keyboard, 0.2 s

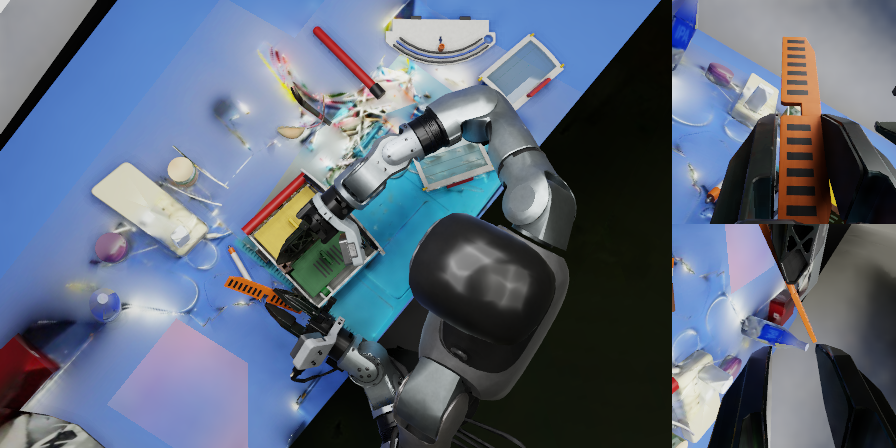R -80 1044 141, -70 36 -61, -13 -91 -39, 23. L -92 1076 77, -83 -5 56, 51 -50 70, 23. Camera 1206, 0 98 18, 100 0 0

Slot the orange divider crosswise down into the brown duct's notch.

R> a3 s3 i2 q1 j2 x1 L> x23
